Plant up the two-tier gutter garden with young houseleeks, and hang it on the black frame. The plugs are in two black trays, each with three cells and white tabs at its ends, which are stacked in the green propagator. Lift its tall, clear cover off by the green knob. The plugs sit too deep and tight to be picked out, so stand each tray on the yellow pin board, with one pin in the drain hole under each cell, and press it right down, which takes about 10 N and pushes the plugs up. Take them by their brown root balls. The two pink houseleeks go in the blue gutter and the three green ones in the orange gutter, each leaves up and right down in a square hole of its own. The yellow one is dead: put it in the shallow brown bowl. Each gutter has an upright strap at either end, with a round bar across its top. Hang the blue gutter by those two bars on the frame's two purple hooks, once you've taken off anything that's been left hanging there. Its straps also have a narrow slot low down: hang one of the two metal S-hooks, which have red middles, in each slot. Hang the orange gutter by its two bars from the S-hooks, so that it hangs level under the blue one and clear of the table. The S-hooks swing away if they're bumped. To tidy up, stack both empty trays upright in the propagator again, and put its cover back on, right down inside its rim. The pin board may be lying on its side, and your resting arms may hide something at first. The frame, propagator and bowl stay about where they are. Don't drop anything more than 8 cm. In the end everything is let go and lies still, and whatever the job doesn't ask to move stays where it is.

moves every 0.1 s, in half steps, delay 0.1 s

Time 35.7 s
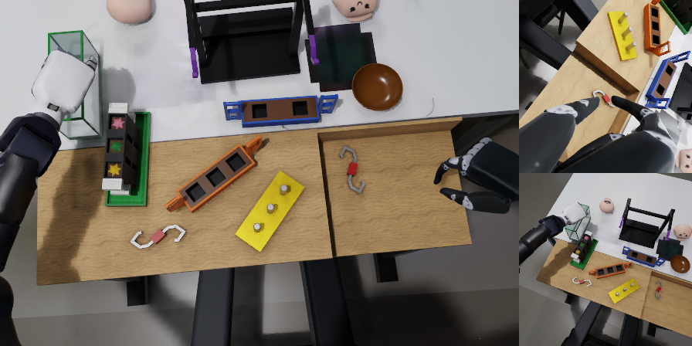C577 R571699295438579497444459572013e639653228 L417716345464586537558490581070e398683248

L500498448504532504500
L502494450506532504500
L506498450506532504500
L508504448504534502500e473466469
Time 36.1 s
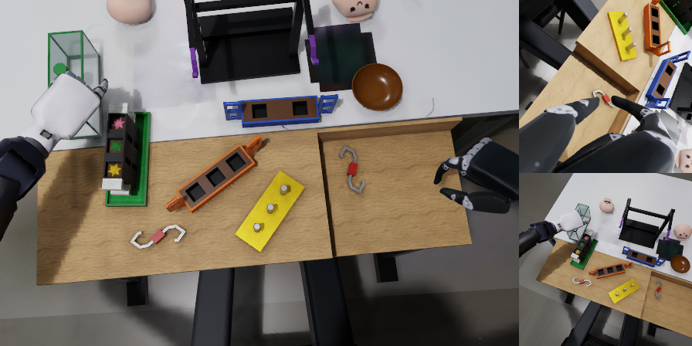C577 R571699295438579497444459572013e639653228 L420715337473584547574487566070e392680241

L510506448502534502500e477460475
L506494454504532504500
L510482460508532502500
L514492457506534502500
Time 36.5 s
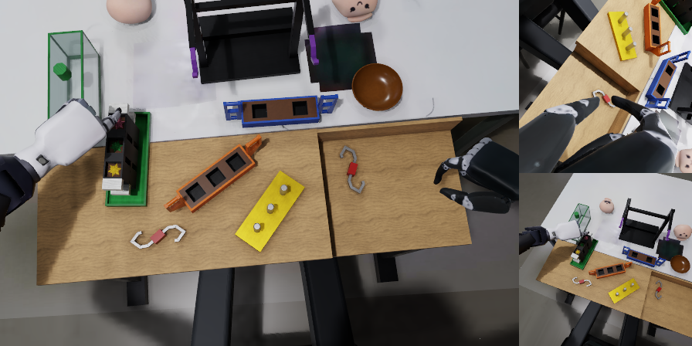C577 R571699295438579497444459572013e639653228 L425718327485583554589487544070e388675236

L514498455506534504500
L503492476504518504500
L503488482504516502500e498470500
L509492476504522500500e500470504
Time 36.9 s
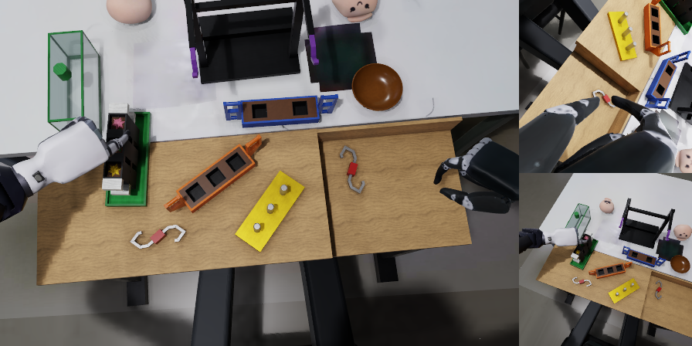C577 R571699295438579497444459572013e639653228 L429718319496581558596487524070e387671235

L505490484506518502500
L500494500506508502500
L498504506
L500514506e507488514
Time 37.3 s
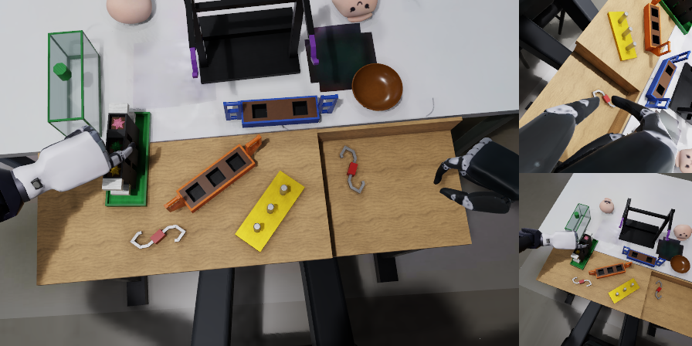C577 R571699295438579497444459572013e639653228 L431718315504580560599487511070e387668235

L504516504500502500500e511484519
L506506508
L507496514504502498500
L508506510
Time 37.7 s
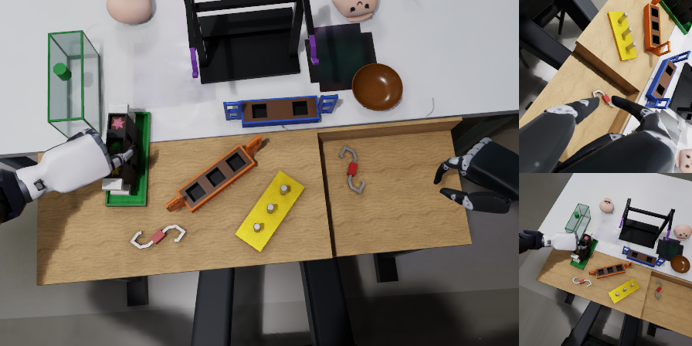C577 R571699295438579497444459572013e639653228 L430722316503580559599488511070e388666238

L506508504e507492512
L504504502e506490510
L502494504
L504488506
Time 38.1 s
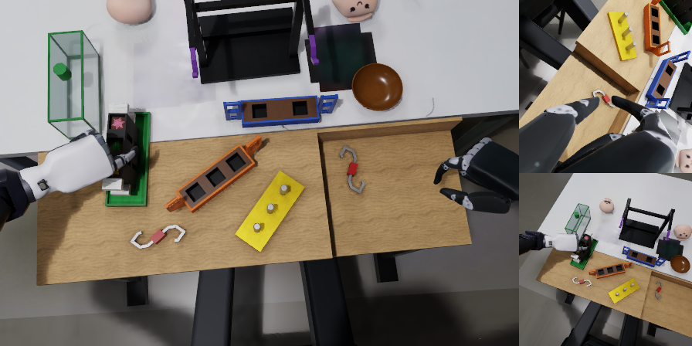C577 R571699295438579497444459572013e639653228 L431724316504581559599488511070e389666239

L502494502
L500496502
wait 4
L500512506
L502520510502502500500
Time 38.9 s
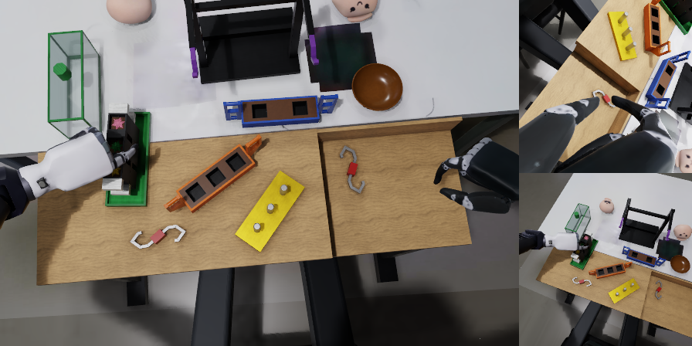C577 R571699295438579497444459572013e639653228 L431723316504580559599488510070e389666240

L504522506
L504526502
L502524502e511498517
L502522502e513494519
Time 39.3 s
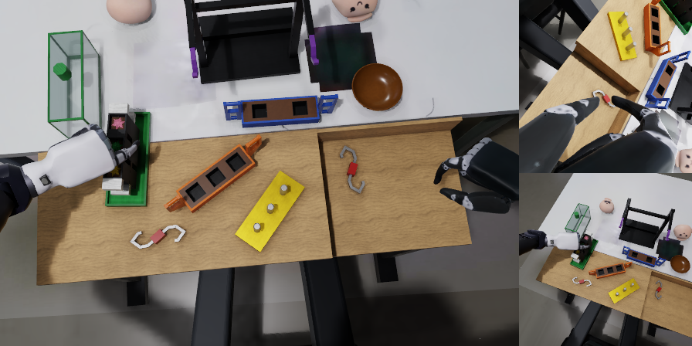C577 R571699295438579497444459572013e639653228 L431726319505579561599486510071e391668242

L504514506
L505506512
L504512506
L504512502
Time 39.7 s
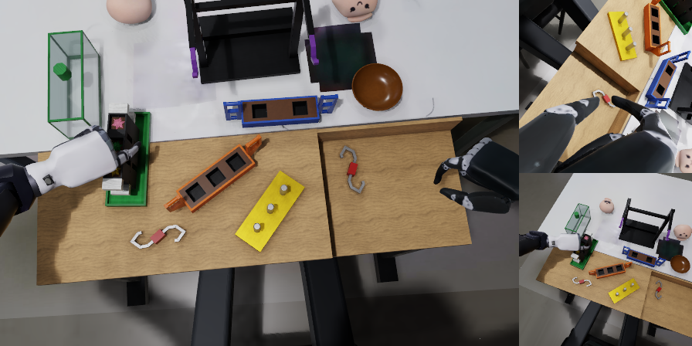C577 R571699295438579497444459572013e639653228 L431729319504579561599487509071e392668244

L502508498
L500506498
L500504498
L500504498
L500504498
L500504498
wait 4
L504500500500500500460
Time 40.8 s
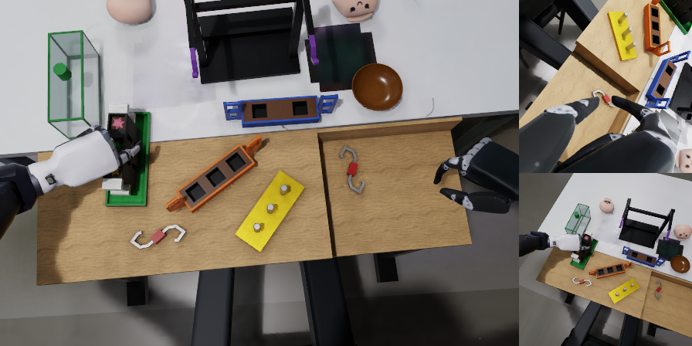C577 R571699295438579497444459572013e639653228 L431730320505579561599487509071e393669245

L510500500500500500460
L508500500500500500460
L504500500500500500468
L502500500500500500470
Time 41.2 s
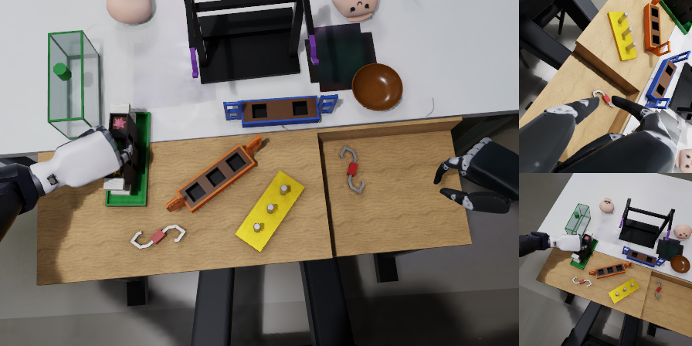C577 R571699295438579497444459572013e639653228 L432730320505579561599487509035e393669245

L504500500500500500470
L502500502500500500470
hold
hold
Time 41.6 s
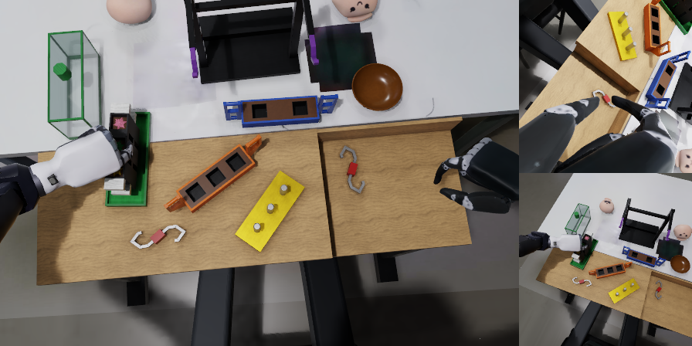C577 R571699295438579497444459572013e639653228 L432730320505579561599487509035e393668245

hold
L502474498
L500448498
L516446493500504500490
L522452493504506500490e498456498
L545462486504510500490e504462504
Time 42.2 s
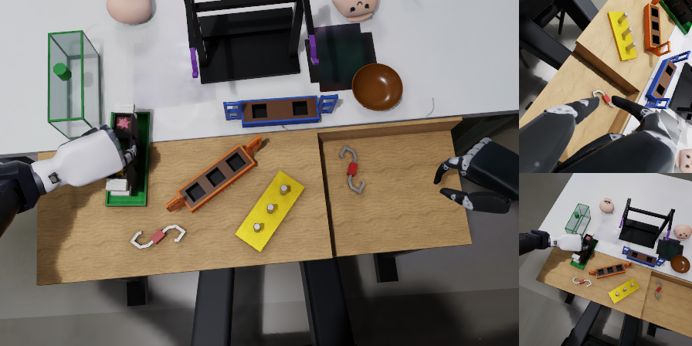C577 R571699295438579497444459572013e639653228 L436725318506581559599487507035e393664244

L561464483504514500490
L569462485506516498490
L540474492504510500490
L541478490502510500490
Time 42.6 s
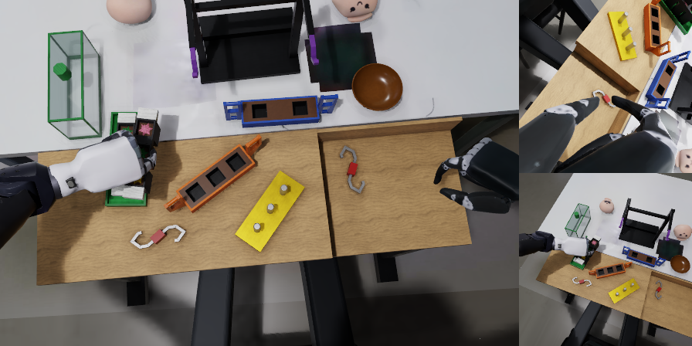C577 R571699295438579497444459572013e639653228 L447721314511581558599487498035e394660246

L555480485502512500490
L571476477502516498490
L547482486502512498490e515476517
L545484488504512500490e519476519
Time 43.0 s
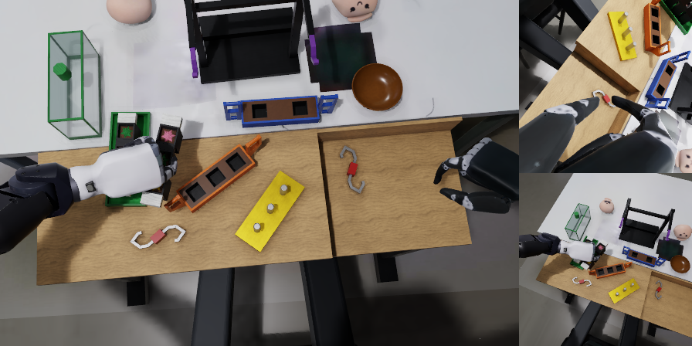C577 R571699295438579497444459572013e639653228 L457719310516581557599487491035e395658248

L559480487504514500490
L577476482504518498490
L579486478504518498490
L575492478504518500490
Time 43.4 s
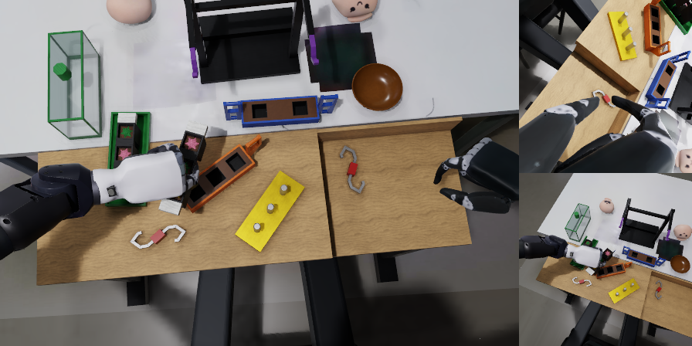C577 R571699295438579497444459572013e639653228 L466717307520581555598487483035e398655251

L575496476502518500490
L549494486502512500490
L551498486502512498490
L559502483502514500490
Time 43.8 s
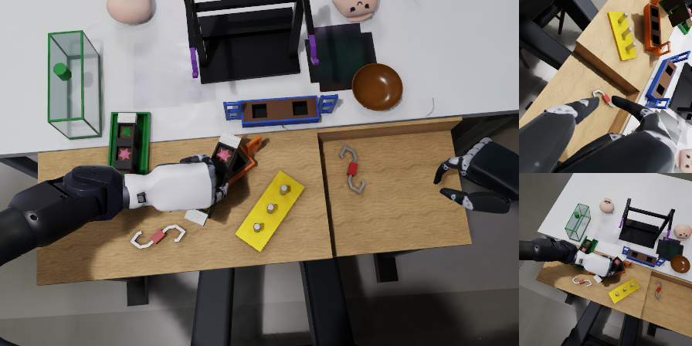C577 R571699295438579497444459572013e639653228 L480717302527581553595487472035e404656256

L571506477502516500490
L551502484502512498490
L551502484502512498490
L559506481502514500490e539502528
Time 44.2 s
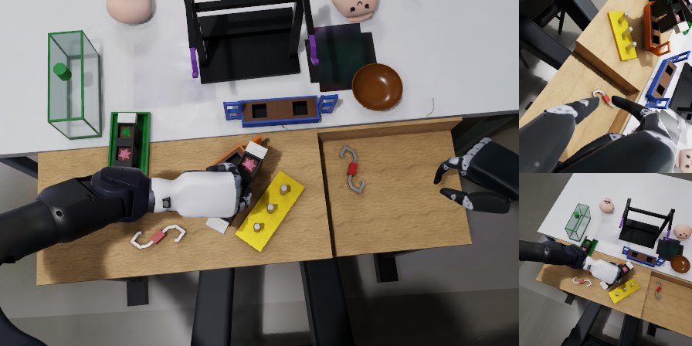C577 R571699295438579497444459572013e639653228 L490719298531580551592487464035e409657261

L567508477502516498490
L551504484502512498490
L541508490500510500490
L534512492502508500490
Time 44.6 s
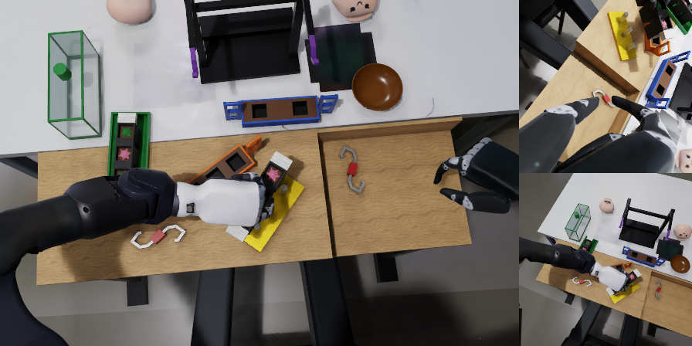C577 R571699295438579497444459572013e639653228 L500721295535580548589487457035e415658265

L532514492502508500490
L522510495
L510512498
L502516502
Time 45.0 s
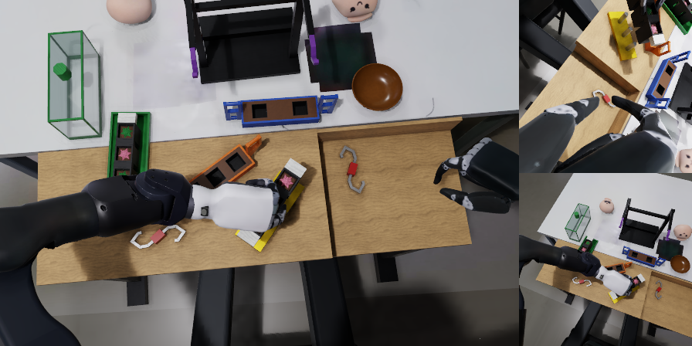C577 R571699295438579497444459572013e639653228 L505723293537580546587487453035e419660268

L500518504
L500518504
L500516504
L498514502
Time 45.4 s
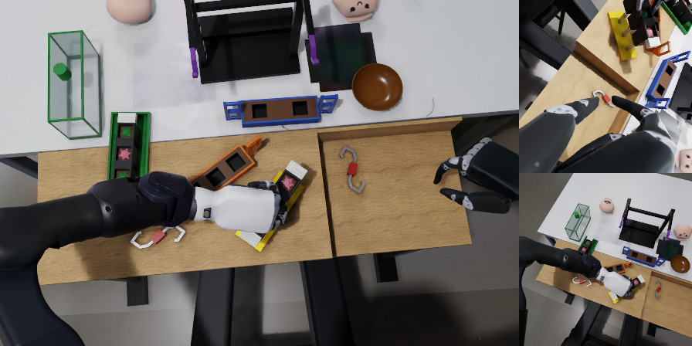C577 R571699295438579497444459572013e639653228 L505726293537580547587487453035e420663268

L498514504
L498508504
hold
hold
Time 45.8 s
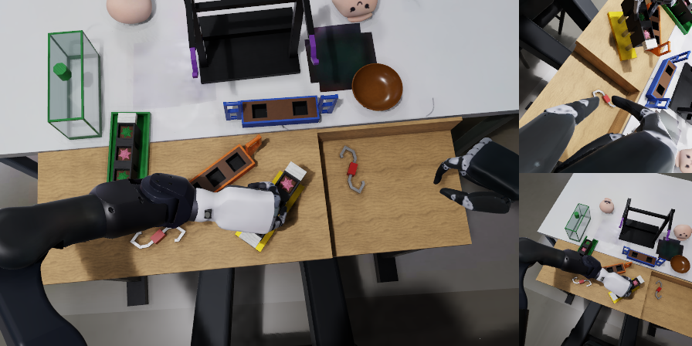C577 R571699295438579497444459572013e639653228 L505729293537580547587487453035e420665268

L500496504
L500498504
hold
hold
hold
